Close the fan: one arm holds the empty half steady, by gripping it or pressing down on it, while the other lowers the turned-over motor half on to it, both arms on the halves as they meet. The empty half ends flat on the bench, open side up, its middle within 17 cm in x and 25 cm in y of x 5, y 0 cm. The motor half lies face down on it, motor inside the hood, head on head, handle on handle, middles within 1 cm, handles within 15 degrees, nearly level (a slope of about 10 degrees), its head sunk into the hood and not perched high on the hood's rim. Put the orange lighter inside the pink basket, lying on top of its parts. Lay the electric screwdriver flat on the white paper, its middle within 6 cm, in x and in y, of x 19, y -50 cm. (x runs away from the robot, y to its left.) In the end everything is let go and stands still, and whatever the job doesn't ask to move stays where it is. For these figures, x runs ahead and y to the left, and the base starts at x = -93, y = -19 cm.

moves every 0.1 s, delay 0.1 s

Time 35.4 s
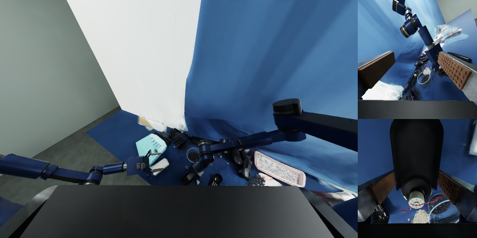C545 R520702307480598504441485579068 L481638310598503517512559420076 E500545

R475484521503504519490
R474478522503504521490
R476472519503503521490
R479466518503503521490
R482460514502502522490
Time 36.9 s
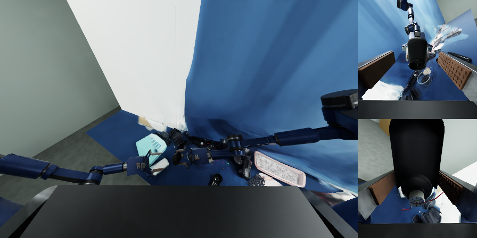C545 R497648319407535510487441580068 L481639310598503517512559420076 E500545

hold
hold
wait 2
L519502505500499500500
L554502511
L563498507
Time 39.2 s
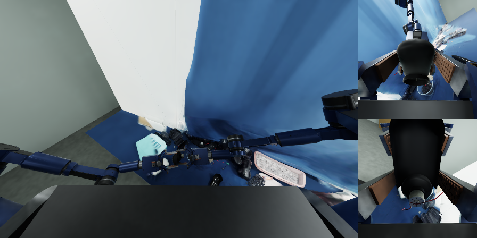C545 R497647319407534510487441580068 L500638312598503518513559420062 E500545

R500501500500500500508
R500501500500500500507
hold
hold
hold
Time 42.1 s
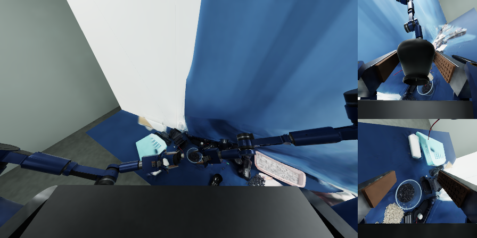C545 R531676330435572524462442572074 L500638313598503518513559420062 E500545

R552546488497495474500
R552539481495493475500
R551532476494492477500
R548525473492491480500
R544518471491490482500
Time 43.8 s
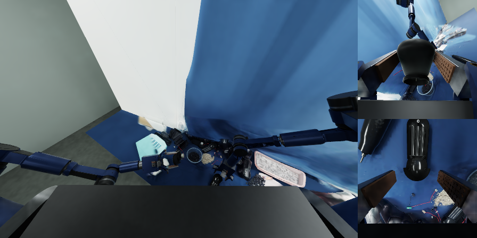C545 R577704308494599492419500559074 L500638313598503518513559420062 E500545

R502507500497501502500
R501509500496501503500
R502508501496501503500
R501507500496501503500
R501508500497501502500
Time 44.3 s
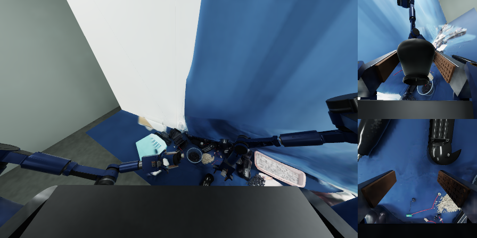C545 R578708308489598485420500560074 L500638312598503518513559420062 E500545

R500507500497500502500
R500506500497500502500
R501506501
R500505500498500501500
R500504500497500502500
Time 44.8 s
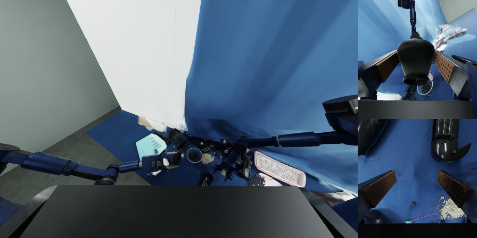C545 R578711309485597481420500560074 L500638312598503518513559420062 E500545

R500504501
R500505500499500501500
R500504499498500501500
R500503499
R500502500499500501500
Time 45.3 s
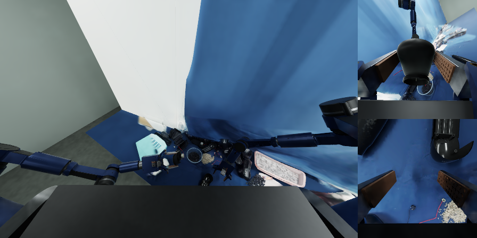C545 R577713309483596477420500560074 L500638312598503518513559420062 E500545

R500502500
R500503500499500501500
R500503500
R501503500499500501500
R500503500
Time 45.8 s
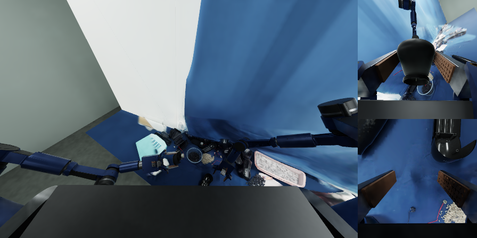C545 R578714309481595475420500560074 L500638312598503518513559420062 E500545

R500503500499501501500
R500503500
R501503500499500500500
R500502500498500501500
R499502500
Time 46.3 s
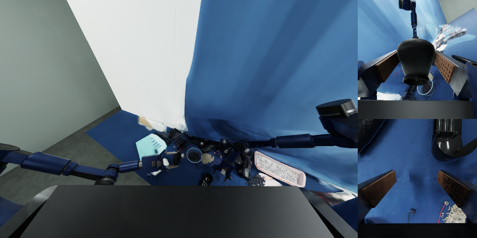C545 R578715309480594474420499560074 L500638312598503518513559420062 E500545

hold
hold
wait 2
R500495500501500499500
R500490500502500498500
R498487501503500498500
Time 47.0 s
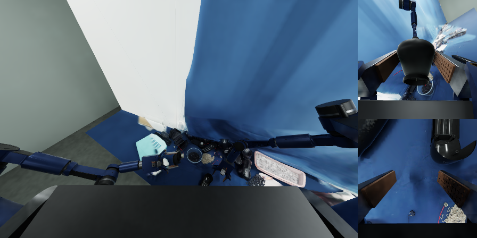C545 R577714308480594474421500561074 L500638312598503518513559420062 E500545

R499487501503500498500
R499488501503500498500
R498488501503501498500
R495489500503501498500
R493490500503500497500
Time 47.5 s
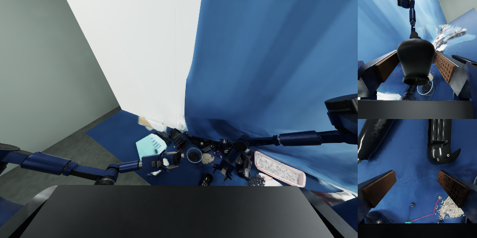C545 R576707308483596479421500562074 L500638312598503518513559420062 E500545

R490492501503500498500
R488495501504501498500
R487497499503501498500
R487498499502500498500
R492499500
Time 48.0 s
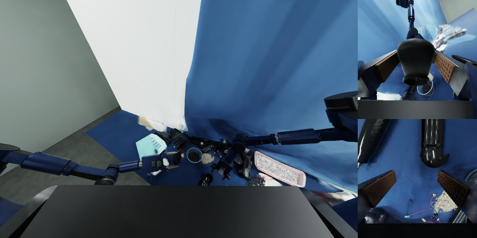C545 R572704309488598485423500563074 L500638313598503518513559420062 E500545

R492499500502500499500
R491499500
R491498499502500499500
R492499500
R491499500502500499500
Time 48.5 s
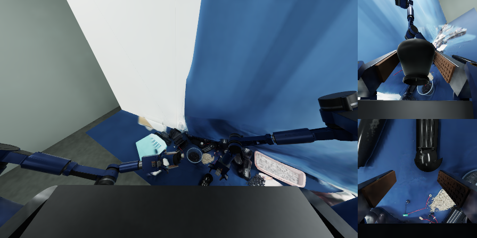C545 R567703309490599488423500564074 L500638313598503518513559420062 E500545

R493499500
R493499499501499499500
R495500500
R494499500501500499500
R495499500
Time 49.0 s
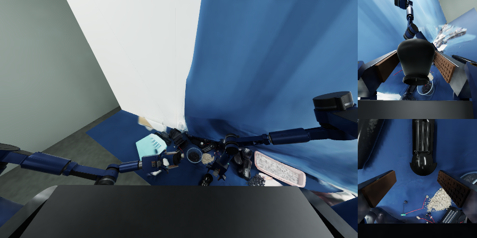C545 R564703309493599491423500564074 L500638313598503518513559420062 E500545

R495500500501500500500
R496500500
R497500499501501499500
R498500500
R497500499
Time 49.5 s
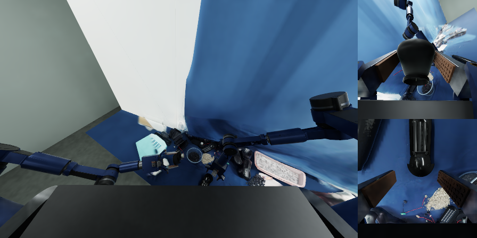C545 R562703309494600492424500565074 L500638313598503518513559420062 E500545

R497500500
R497500500
R497500500501500500500
R497500500
R498500500
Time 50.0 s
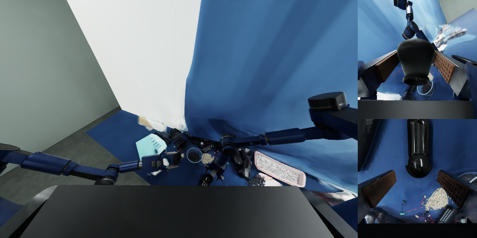C545 R561703309494600493424500565074 L500638313598503518513559420062 E500545

R498500500501500499500
R498499500
R496499499
R497500500
R498500500
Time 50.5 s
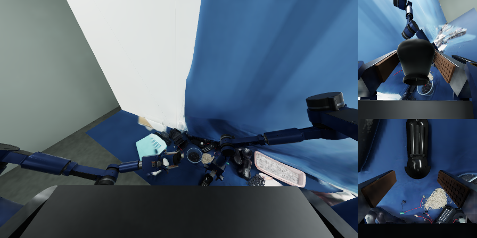C545 R560702309495600494424500564074 L500638313598503518513559420062 E500545

hold
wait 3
R499506500498500501500
R500511501496500503500
R501507501497500503500
R502507501497500502500
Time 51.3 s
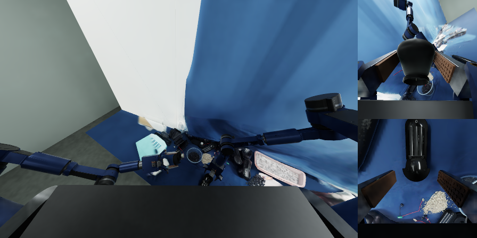C545 R559704309492599491423500564074 L500638313598503518513559420062 E500545

R501509501496499503500
R501508500497500503500
R501508500497501502500
R501508500497500502500
R501507500497500502500
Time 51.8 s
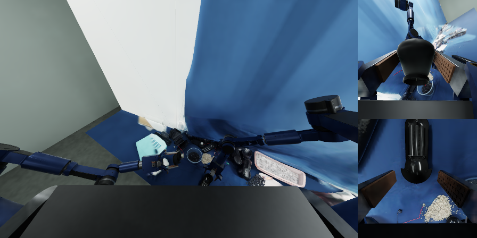C545 R559708309488598485423500564074 L500638313598503518513559420062 E500545

R501506500497500502500
R500506500498500502500
R500505500498500502500
R501505500498500502500
R501505500498500501500
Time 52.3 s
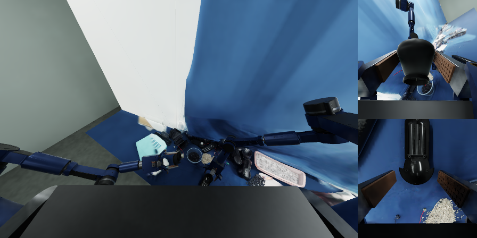C545 R560711309484597480423500563074 L500638313598503518513559420062 E500545

R500504500498500501500
R500503500
R501503500499500501500
R500503500
R500503500499500501500
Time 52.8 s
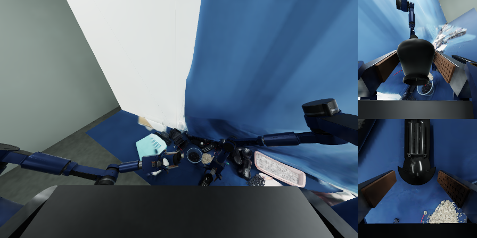C545 R560713309482596478423500563074 L500638313598503518513559420062 E500545

R500503499
R500503500499500501500
R500503500
R501503500499500500500
R500502500498500501500
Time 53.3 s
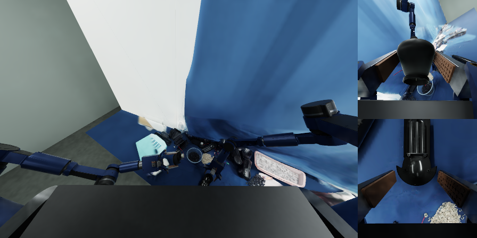C545 R560714309480595476423500563074 L500638313598503518513559420062 E500545

R500502500
R501503500
R500503500499500501500
R500503499
R500502500
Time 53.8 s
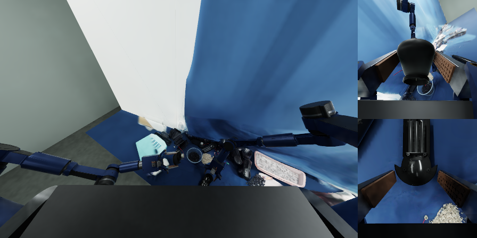C545 R560715309479594474423500563074 L500638313598503518513559420062 E500545

hold
hold
hold
R500500499499500500480
R500500500500500500480
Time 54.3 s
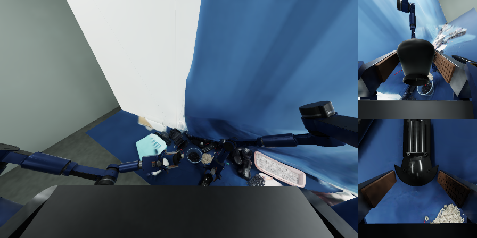C545 R560715309478594474423500564072 L500638313598503518513559420062 E500545

R500501500500500500485
R501501499499500500492
R500500500500500500492
R500500500500500500492
hold
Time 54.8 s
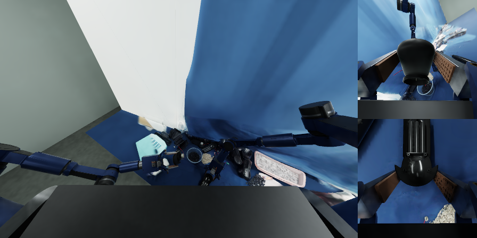C545 R560715309478594474423500564062 L500638312598503518513559420062 E500545

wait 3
R500494500
R500488500
R499493500
R500493501
R500488500
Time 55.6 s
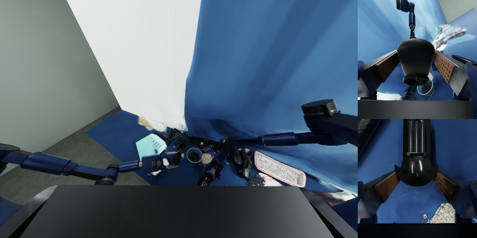C545 R559712309478594473423500563062 L500638313598503518513559420062 E500545

R501492501
R501492501
R500488500
R500493501
hold
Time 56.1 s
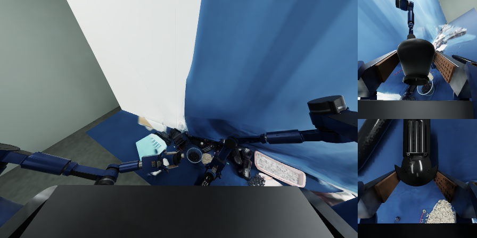C545 R559707309478594473423500563062 L500638313598503518513559420062 E500545

hold
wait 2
R496501501500502500490
R487504504501505500490
R475507506501509500490
R464509508500513500490
